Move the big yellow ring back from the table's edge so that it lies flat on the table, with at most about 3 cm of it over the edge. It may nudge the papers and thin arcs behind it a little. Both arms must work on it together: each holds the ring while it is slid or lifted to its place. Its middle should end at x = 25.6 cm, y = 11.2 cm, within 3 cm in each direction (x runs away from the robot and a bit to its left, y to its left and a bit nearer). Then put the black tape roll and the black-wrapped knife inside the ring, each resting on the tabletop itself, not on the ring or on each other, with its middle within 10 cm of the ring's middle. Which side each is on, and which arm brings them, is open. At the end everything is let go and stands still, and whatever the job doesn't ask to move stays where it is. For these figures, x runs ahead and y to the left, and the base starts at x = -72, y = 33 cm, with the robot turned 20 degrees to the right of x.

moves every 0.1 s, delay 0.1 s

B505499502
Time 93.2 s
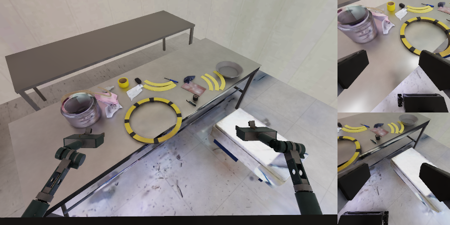C549 R605681382500566575600497502080e610639242 L399687373499569572600502500080e395639235 E500550

R501495503 L503498501 B510498505
R501495503 L503498501 B515496506
R500496502 L502499501 B518495507
R500498501 L501499501 B519495508
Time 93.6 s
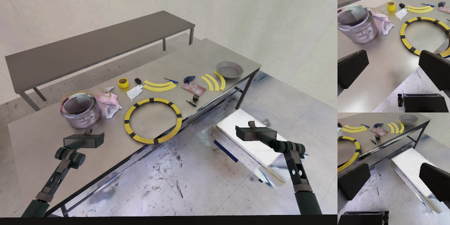C549 R605681382500566575600498502080e609639242 L399687373499569572600502500080e395639235 E500550

L501498501 B519495508
B518495508
B518495508
B518494508
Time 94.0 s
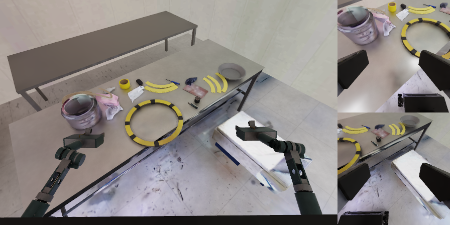C551 R601687374502566575600497500080e602646234 L394694370500569572600502498080e387646232 E500550

B519494508
B519494508
B519495508
B519495509
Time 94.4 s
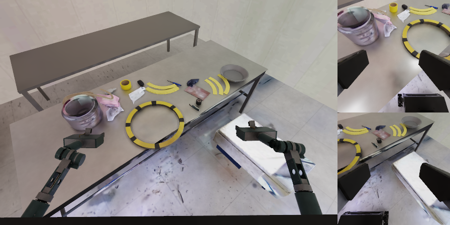C550 R599682376501566575600497501080e602640235 L393688369499569572600502499080e387640231 E500550

B519495509
B519495509
B519495508
B518495508
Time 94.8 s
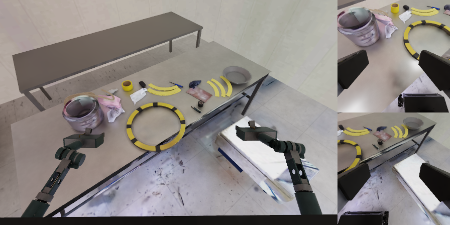C550 R604685380501566575600497501080e607644240 L397692372499569572600502500080e392644234 E500550

B518494508
B518494508
B518494508
B519495509
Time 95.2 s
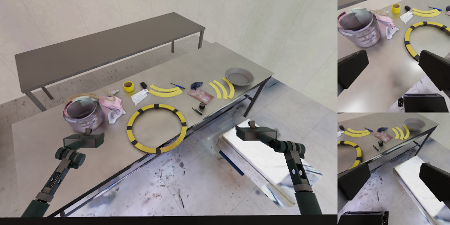C550 R604686376501566575600497501080e606644236 L397692369499569572600502499080e392644230 E500550

B519495509
B519495509
B519495508
B519494508
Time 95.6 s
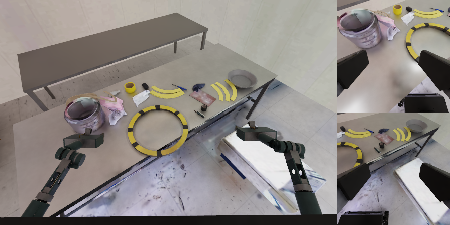C549 R603683380501566575600497501080e606642239 L397690373499569572600502499080e391642235 E500550

B519494508
B519494508
B518495508
B518495508
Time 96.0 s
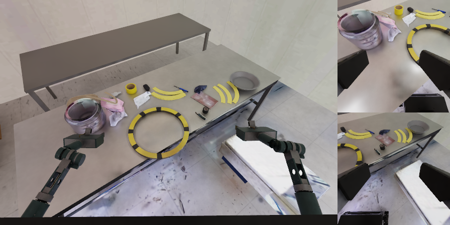C550 R605684377501566575600497501080e608642236 L399690369499569572600502499080e393642231 E500550

B518495509
B518495509
B519494508
B519494508
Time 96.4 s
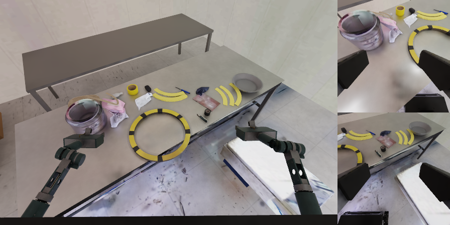C550 R605685381501566575600497501080e608643240 L399691373499569572600502500080e393643235 E500550

B519494508
B519495508
B519495508
B518495508
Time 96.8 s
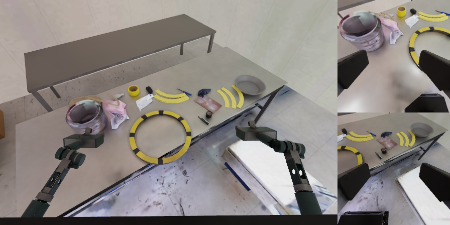C550 R605684383500566575600497502080e610642243 L399690374498569572600502500080e395642235 E500550

B518495509
B518494509
B519494508
B519494508
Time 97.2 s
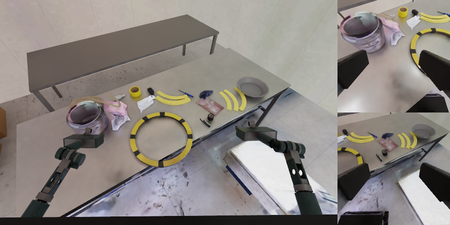C550 R603686378501566575600497501080e606645237 L397693370499569572600502499080e391645232 E500550

B519495508
B519495508
B518495508
B518495509
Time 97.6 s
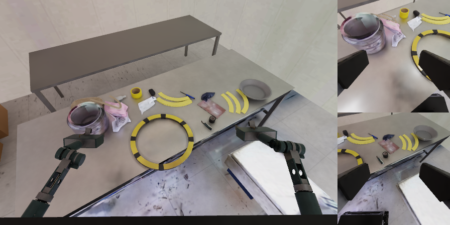C550 R603683379501566575600497501080e606642239 L397690372499569572600502499080e391642234 E500550

B518494509
B519494508
B519494508
B519494508
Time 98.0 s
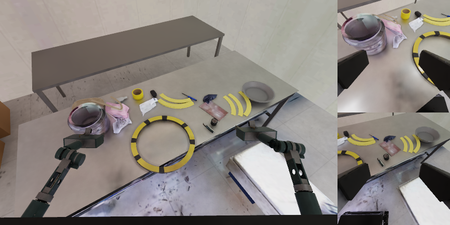C550 R601685379501566575600497501080e604643239 L395692372499569572600502499080e389643234 E500550

B519495509
B518495508
B518495508
B518495509
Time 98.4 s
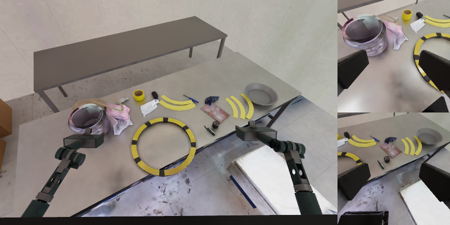C550 R603685377501566575600497500080e605644236 L396692370500569572600502499080e390644232 E500550

B518494508
B519494508
B519494508
B519495508
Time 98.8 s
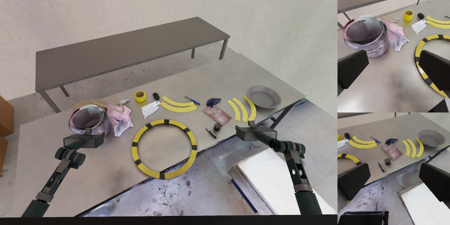C550 R603684376502566575600497500080e605643236 L397691370500569572600502499080e390643232 E500550

B519495508
B519495509
B518495509
B518494509
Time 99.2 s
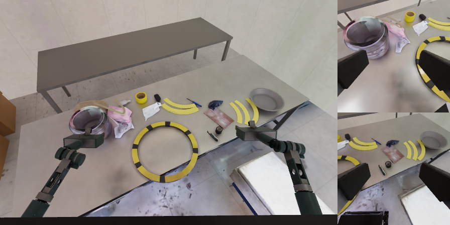C550 R605684381500566575600497502080e609643241 L399691372499569572600502500080e394643234 E500550

B518494508
B518494508
B519494508
B519495508
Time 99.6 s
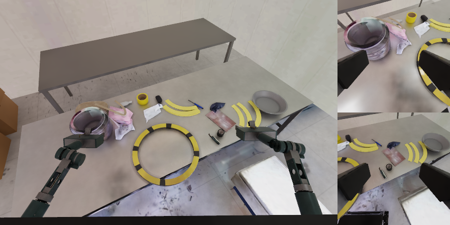C552 R603689374501566575600497500080e605648233 L397696367500569572600502499080e390648229 E500550

B519495508
B519495508
B518495508
B518495509
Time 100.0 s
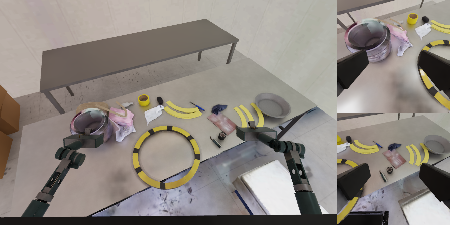C550 R604686381501566575600497501080e607645241 L397693373499569572600502500080e392645235 E500550

B518495509
B519495509
B519495508
B519495508
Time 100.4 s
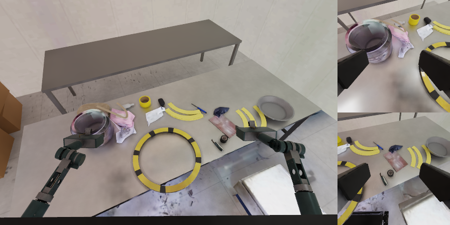C550 R606688377501566575600497501080e609646236 L400694369499569572600502500080e394646231 E500550

B519495508
B519495508
B519495508
B519495508
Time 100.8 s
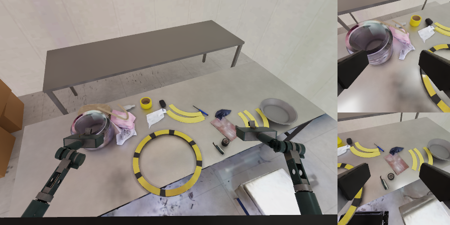C550 R600686377502566575600497500080e602645237 L394693372500569572600502499080e387645234 E500550

B518495508
B518496508
B518496509
B519496509
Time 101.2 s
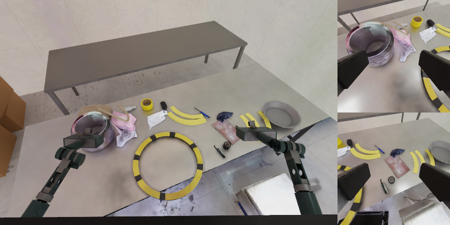C550 R605687379500566575600497502080e609645238 L398693369499569572600502500080e394645231 E500550

B519496509
B519496508
B519496508
B519496508
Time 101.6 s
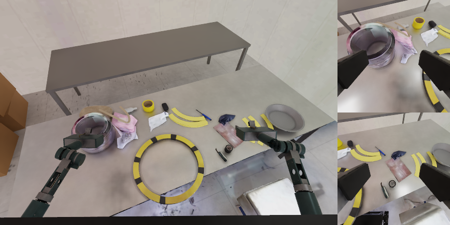C549 R605683384501566575600497501080e609642243 L399690375499569572600502500080e394642237 E500550

B519496508
B519496508
B519496509
B519496508
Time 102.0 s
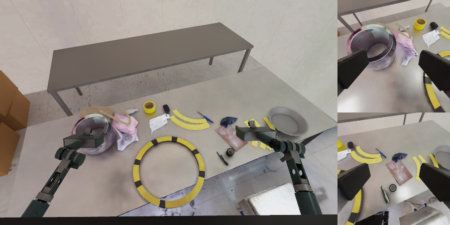C549 R604683381501566575600497501080e606642240 L397690374499569572600502499080e391642236 E500550

B519496508
B519496508
B519496509
B519496509
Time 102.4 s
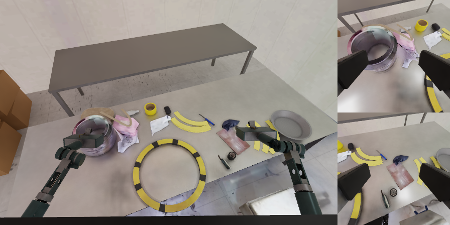C550 R603690379501566575600497501080e605649239 L396697372499569572600502499080e390649234 E500550

B519495509
B519495508
B519495508
B519496508
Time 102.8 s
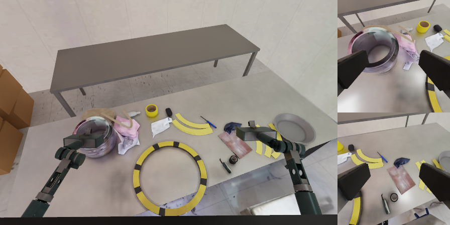C550 R607683375501566575600497502080e610642234 L400690366499569572600502500080e396642228 E500550

B519496508
B519496508
B519496508
B519496508
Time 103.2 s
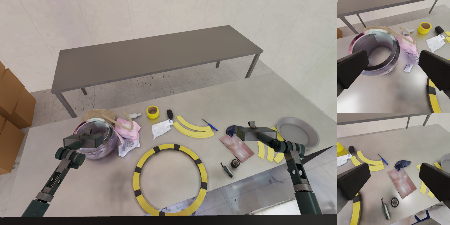C550 R603681382500566575600497502080e608639241 L397687372498569572600502501080e393639233 E500550

B514497506
B509498504
hold
hold
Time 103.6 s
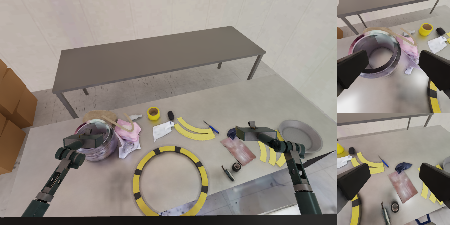C550 R606685380501566575600497501080e609644240 L400692373499569572600502499080e394644235 E500550

hold
hold
R497512496498501500500e495501499
R487542483493503501500e481502495
R469578463486505502500e463502489
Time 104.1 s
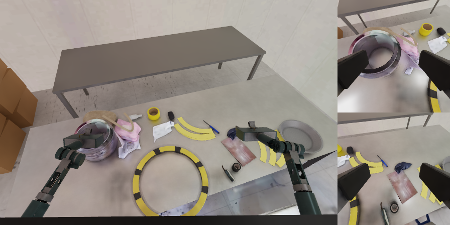C550 R606689379503567574600497499080e606644239 L400692373499569572600502499080e394644235 E500550

R447602443480504502500e450500485
R426606428478502503500e443496484
R413594420480499503500e442492483
R409574421482497503500e446489485
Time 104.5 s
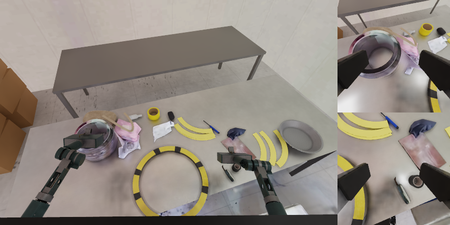C550 R583729354504585552600498496080e588643234 L400692373499569572600502499080e394644235 E500550

R420551434486496503500e457489490
R447527459492497502500e474492494
R478510483497498501500e490497498
R495501497
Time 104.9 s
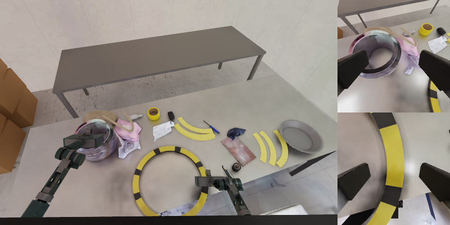C550 R555748330499593537600500501080e572639229 L400692373499569572600502499080e394644235 E500550

hold
hold
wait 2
L503507497499499500500e503500499
L509526486495496499500e511501495
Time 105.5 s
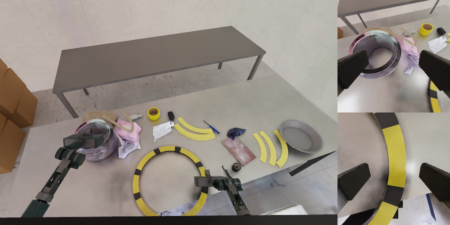C550 R555748330499593537600500501080e572639229 L400692373499569572600502500080e395644234 E500550

L520550472490494498500e521502491
L532567458487492497500e530501487
L544575445485490497500e536500484
L554575436485491497500e540498483
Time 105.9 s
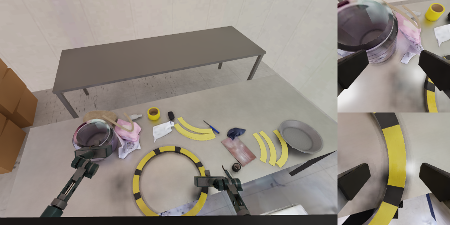C550 R555748330499593537600500501080e572639229 L410714360494579561599499510080e404644231 E500550

L562568431485492498500e542495482
L566558430487493498500e541493484
L566545436490495498500e538492486
L560533444491497499500e532491489
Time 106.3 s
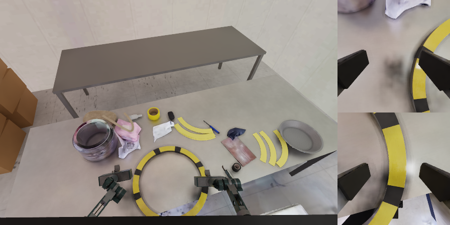C550 R555748330499593537600500501080e572639229 L435741332490590543597500522080e420642224 E500550

L548520459494498499500e525493493
L529510476497499499500e515495495
L511504490e506498498
L502501498
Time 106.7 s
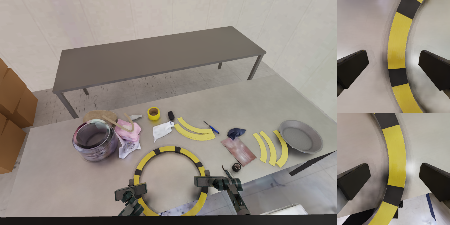C550 R555748330499593537600500501080e572639229 L452748317490593536597500524080e430640221 E500550

hold
hold
hold
R503502501500501500484 L501503501500499500484
R506504501500501500484 L502505501500499500484
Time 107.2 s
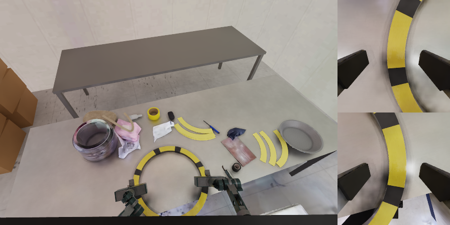C550 R555748330499593537600500501080e572639229 L452748317490593536597500525080e430640221 E500550

R505504501500500500494e516505503 L502504500500500499494e483506508
R502505501e518505505 L501504501e477508509
R501505500 L499505501
R500505499 L500504501
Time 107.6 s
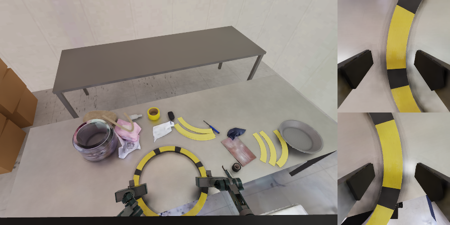C550 R557750330499593537600500501065e577641230 L452751317491593536597500526066e424642224 E500550

R500505500 L500504500e483505510
R500505500e512503506 L500504500e478506513
R500504500e514503506 L498503501
R501504500 L499503501
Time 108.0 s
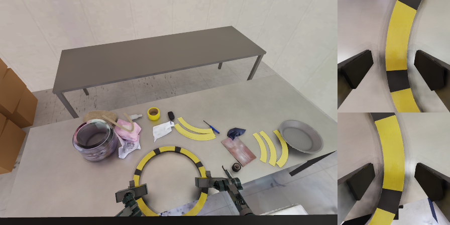C550 R557752330499593537600501500065e579641232 L452752317491593536597500525065e418643227 E500550

R501504500 L500503501e486503511
R500503500 L500503500e482504513
R500503500 L499502501
R500504500e509502505 L500502501
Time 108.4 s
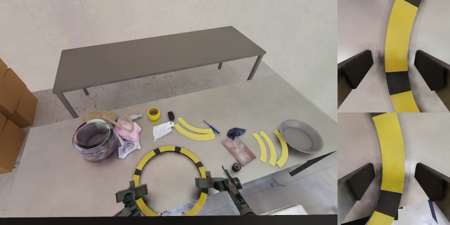C550 R557754330499593537600500501065e581642233 L452753317491593536597500525065e414644231 E500550

R500504500e510502505 L500503500e491502510
R501503500 L500503500e488502512
R500503500 L499502501
R500503500 L500502501
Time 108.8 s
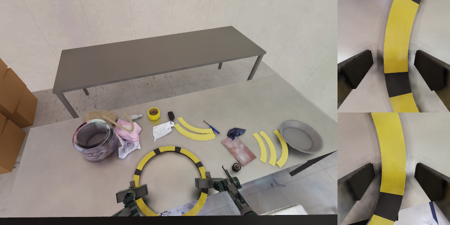C550 R557755330499593537600500501065e583642234 L452754317491593536597500525065e411645233 E500550

R500503500 L500503500
R500503500 L500502500e492501509
Re506501503 Le492501509
Re506501502
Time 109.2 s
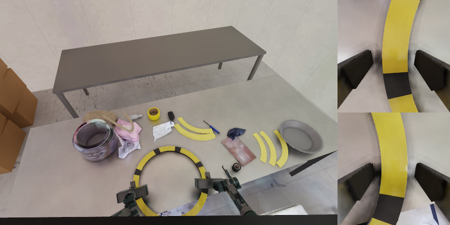C550 R557756330499593537600501501065e583642235 L453755317491593536597499526065e410645235 E500550

hold
hold
hold
R501500500500500500460 L500501500500500500460
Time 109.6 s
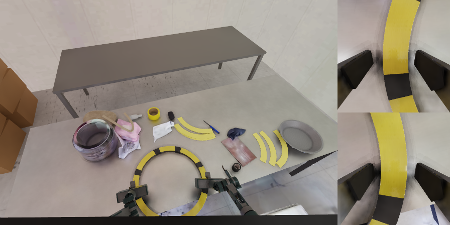C550 R557756330499593537600500501065e584642235 L453755317491593536597500525065e409645236 E500550

R501500500500500500460 L500500500500500500460
R500500500500500500460 L500500500500500500460
R500500500500500499465 L499500500500500501465
R500500500500500499465 L499500500500500501465
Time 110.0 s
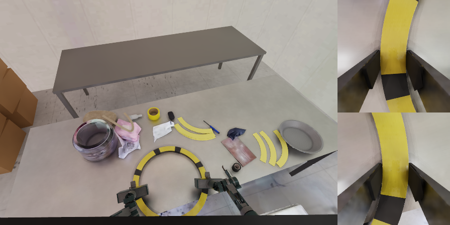C550 R556756330499593537600501500036e584642235 L453755317491593536597499526036e409645236 E500550

R500500500500500500464 L500500500500500500465
R501498500 L500498500
R500496500 L500496500
R500493500 L499493500
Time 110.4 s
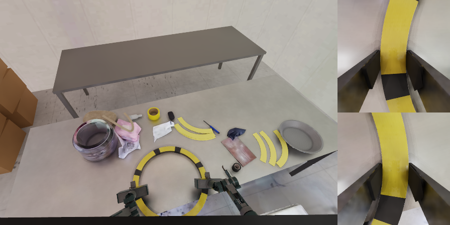C550 R556756329499593537600501500036e584642235 L453755317491593536597499526036e409645236 E500550

R500491500 L499492500e491501502
R500494501 L500495501e493501504
R501498501e504501501 L500498501
hold
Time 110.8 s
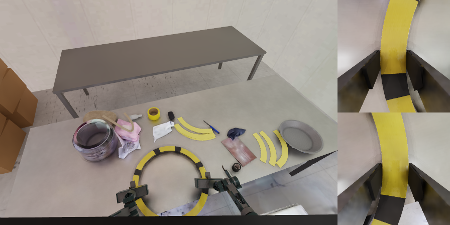C550 R556754329499593536600501500036e584642233 L453753316491593536597499526036e407645236 E500550

hold
hold
hold
R502500506 L501500507
R504500512 L503500512
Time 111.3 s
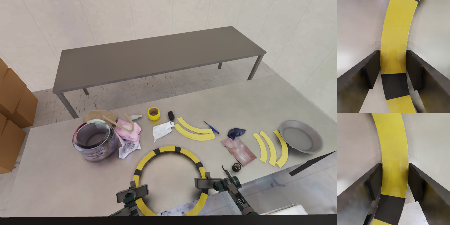C550 R556754329499593536600501500036e585642234 L453753317491593536597499526036e407645236 E500550

R505499515 L504499515
R505499516 L505499515
R505499515 L504499515e500499520
R505499515 L504500515e499499521
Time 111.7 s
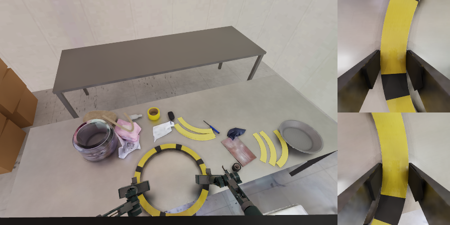C550 R558754334499593536600501500036e586643239 L455753322491593535597499526036e409645241 E500550

R505499515 L504499516
R503499511 L503499511
R503500510 L503499510
R504500511 L503500511
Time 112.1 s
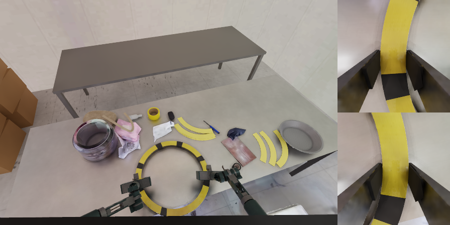C550 R559754339499593536600501500036e586643243 L456753327491593536597499526036e410644247 E500550

R504499512 L503499512e500497518
R504499511 L503499511e498497518
R503499510 L502499511
R503499509 L503499509
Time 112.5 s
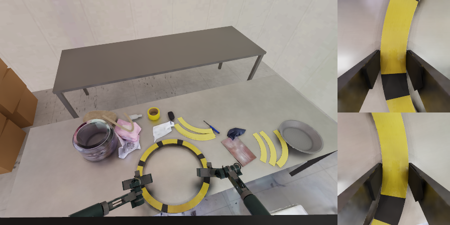C550 R560754343499593536600501500036e587642247 L458753331491593535597499526036e410643253 E500550

R503500508 L503499508
R503500507 L502499507
R502499506 L501500506e499497512
R502499506 L502500506e498497512
